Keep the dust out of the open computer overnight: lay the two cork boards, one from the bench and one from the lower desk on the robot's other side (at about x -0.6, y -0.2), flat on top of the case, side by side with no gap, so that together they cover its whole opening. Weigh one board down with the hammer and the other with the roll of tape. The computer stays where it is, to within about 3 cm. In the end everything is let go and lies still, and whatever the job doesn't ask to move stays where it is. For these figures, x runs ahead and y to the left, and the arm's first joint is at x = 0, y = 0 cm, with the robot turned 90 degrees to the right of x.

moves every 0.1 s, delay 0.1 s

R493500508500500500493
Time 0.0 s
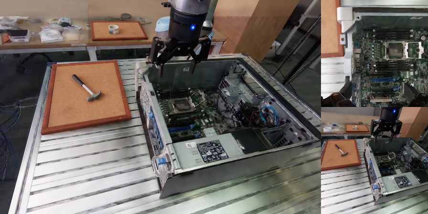C546 R520570348503600505597496524088

R486501517500499500493
R473501533499499501480
R461502547499498501480
R449503562498498501468
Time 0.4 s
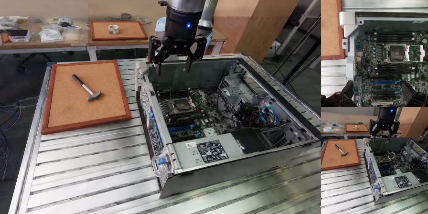C546 R516570353503600505597496525081

R441503573498497501470
R435504580497497501463
R433504585497497501467
R432508586497497501461
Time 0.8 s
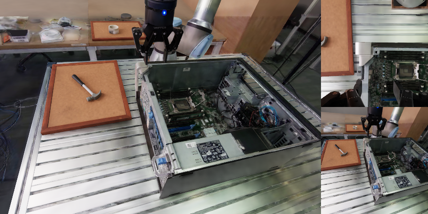C546 R501571370502600503596497527051

R432511587498497502467
R440532578498497501467
R447551568498497501472
R463574549499498501480
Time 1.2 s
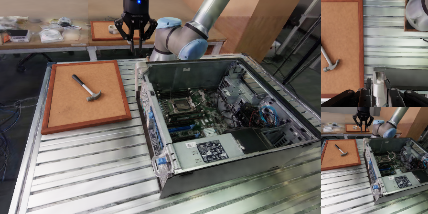C546 R486574388501600501596499529021

R476590531499499501486
R487593518499499501491
R494592509500500500494
R498578505500500500495
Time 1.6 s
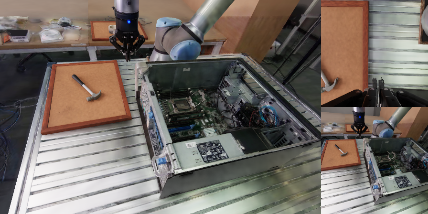C546 R479596397500600500595500531004

R500564503
R501543502
R501527501
R501514501
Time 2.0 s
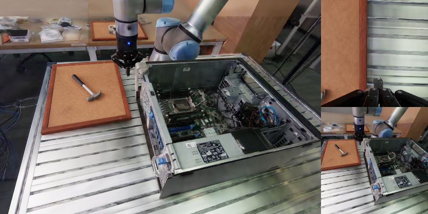C546 R479610398500600500595500531001

R500507500
R500503500
hold
hold
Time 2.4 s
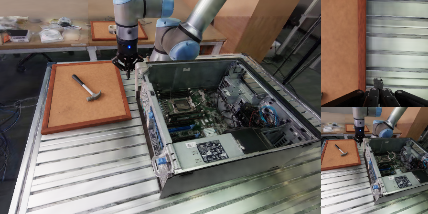C546 R479612398500600500595500531001

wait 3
R500509500
R500519501
R499529501
R499537501
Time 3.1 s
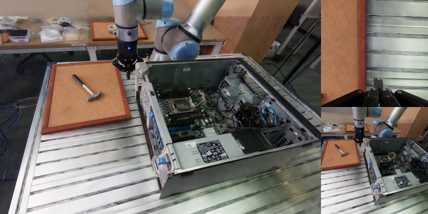C546 R479615398500600500595500531001

R495533499
R491526497
R488517496
R486510495
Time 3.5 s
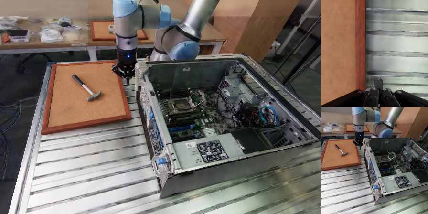C546 R477623397500600500595500531001

R484505492
R481502490
R477500486
R474500483
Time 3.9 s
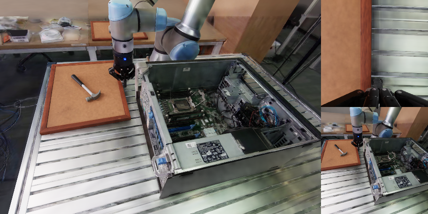C546 R474624396501600500595499530000

R472499481
R470499480
R469499479
R469500479
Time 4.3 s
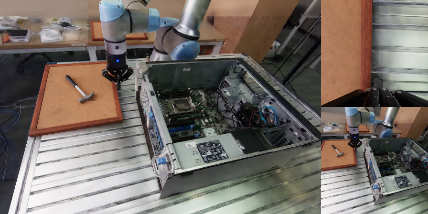C546 R467624391501600500595499530000

R470500479
R471500480
R478500485
R485499490
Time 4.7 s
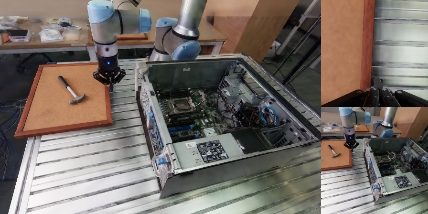C546 R460624387500600500595499530000

R491499494
R495499497
R497499498
R498500499
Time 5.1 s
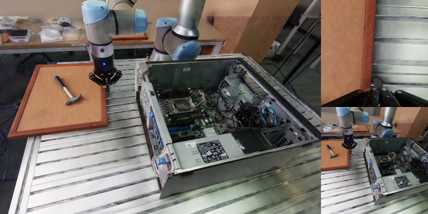C546 R458624385500600500595500530000

hold
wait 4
R501488500500501498500
R503476501501502497500
R495456501502506491514
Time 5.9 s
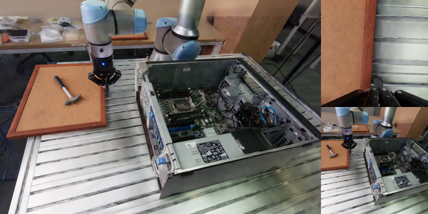C546 R458623385501600500595499531000

R487440501504510486511
R460444500505516479521
R436452499505521473521
R414465497505524468521
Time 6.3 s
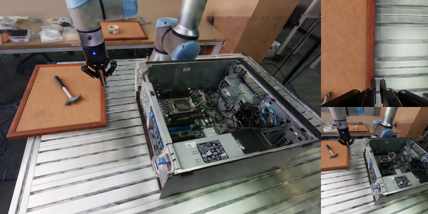C546 R452610385514599503597486521012

R400477497504527465518
R391485496502528463522
R387490496500529463519
R384493496498529463521
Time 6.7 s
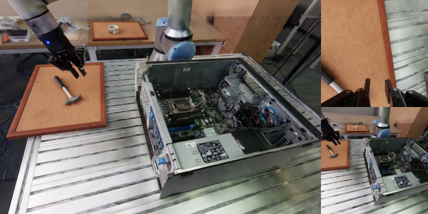C546 R432605383538592501592462503029

R383494496496529463519
R385497495493529463520
R387500494491529463517
R399509493489528465514
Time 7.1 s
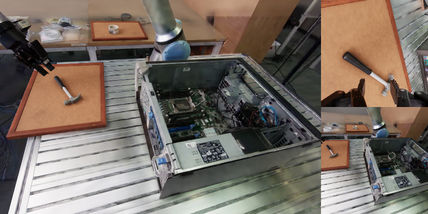C546 R403603382563576486575435484048

R411518492489526467510
R432523492490522473505
R449525493491518478500
R468520495493512485500
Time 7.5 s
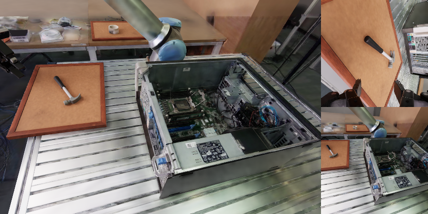C546 R380607379576553463548415477060

R481513497496507491500
R490508499497504495500
R495504500499502497500
R498502501
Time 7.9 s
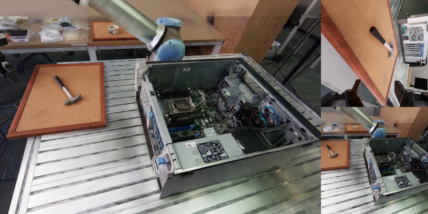C546 R375610378577546457540411478060

hold
hold
hold
hold
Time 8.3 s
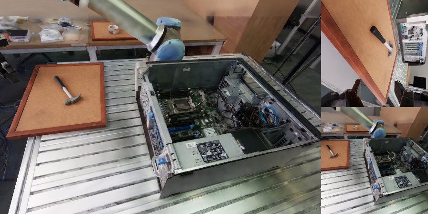C546 R375611379578545456539411478060

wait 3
R500510500498502498500
R500521500497503495500
R501534499494506491500
R504545499491507486500
R512537497488505482500
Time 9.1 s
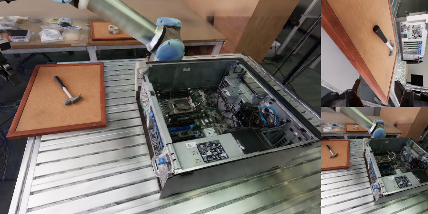C546 R375616379578540452534408479060

R520528495486503479500
R526517493485501477500
R530509492485499476500
R528505493486498478500
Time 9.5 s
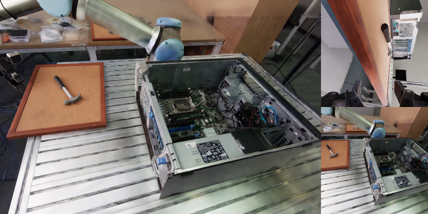C546 R379622378582522447519403488060

R525502494488498481500
R517501495491499486460
R511500496494499491460
R506500497497500495460
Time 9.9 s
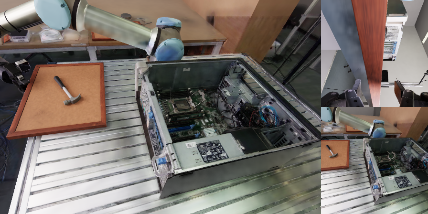C546 R385623376585502447502400499060

R503499498
R502499498499500499460
R501499499500500500468
R501499499500500500480
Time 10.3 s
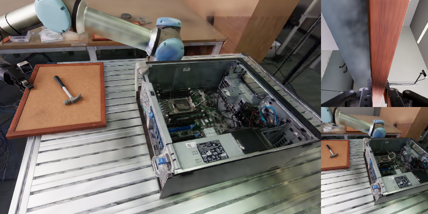C546 R386623376585500447500400500020

R501499499500500500480
R500491499500500500483
R500483499500500500483
R499476499500500500483
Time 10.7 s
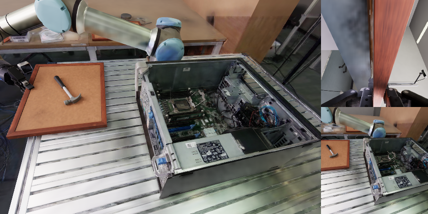C546 R386622376585499447499400500017

R499471500
R500477500
R500483500
R500489500
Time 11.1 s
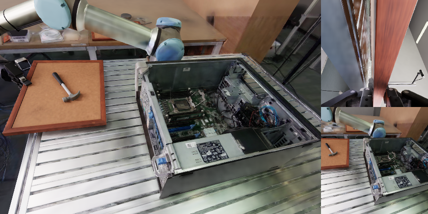C546 R386617376585499447499400500017

R500494500
R500496500
R500497500
R500498500
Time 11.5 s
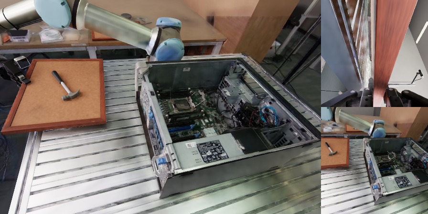C546 R386616376585499447499400500017

hold
hold
hold
hold
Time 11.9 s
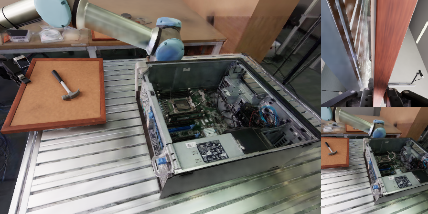C546 R386615376585499447499400500017

hold
R502491495
R505481489
R509462478
R514445469
R518429459
R522417452
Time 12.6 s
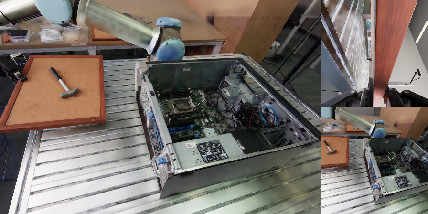C546 R388607371585500447499400500017

R529412447
R536410443
R551419441
R564429440
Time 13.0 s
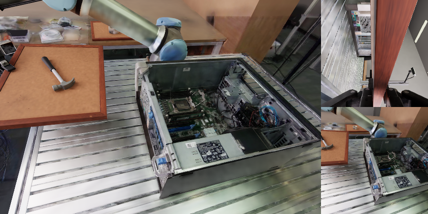C546 R394587359585500447499400500017

R579447443
R590463446
R598477449
R604487451
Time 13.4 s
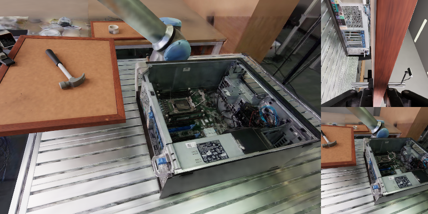C546 R415572344585499447499400500017

R607493456
R609497459
R610500468
R610502475
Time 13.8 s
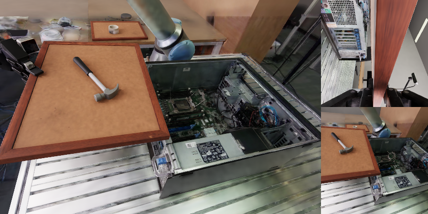C546 R437570334585499447499400500017

R609504486
R608506494
R602507504
R596508510
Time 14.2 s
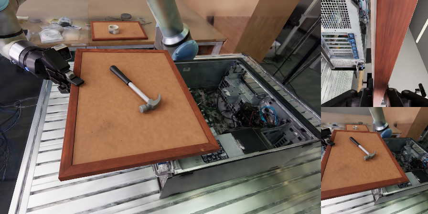C546 R466571329585499447499400500017

R580508513
R566507513
R544505509
R527503506
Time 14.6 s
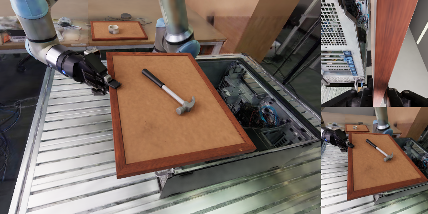C546 R483572332585499447499400500017

R515502503
R507501502
R503501501
hold
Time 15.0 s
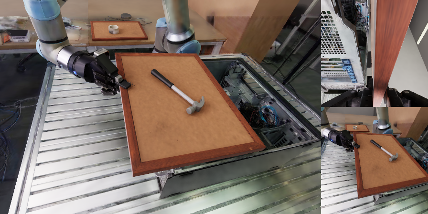C546 R489573333585499447499400500017

hold
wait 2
R498506499
R498512499
R498516499
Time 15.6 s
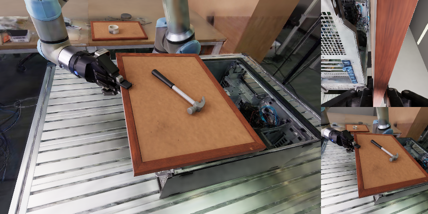C546 R489574333585500447499400500017

R499518500
R500518500
R500517500
R500513500500501500522
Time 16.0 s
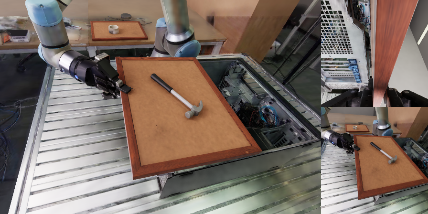C546 R488578333585500447500400500017

R500509500500501500522
R500505500500501500522
R500503500500500500522
R499502501500500500517
